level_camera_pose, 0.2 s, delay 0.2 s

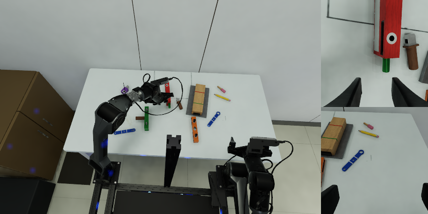R 360 780 272, 16 57 81, 99 -10 -12, 100. L 5 923 559, 29 93 22, 95 -31 7, 36. Camera 1016, -1 87 49, 100 1 0
R590695318516557581599490488100 L501731390529593522595469507036

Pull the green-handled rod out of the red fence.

L505733390532593517594466506035
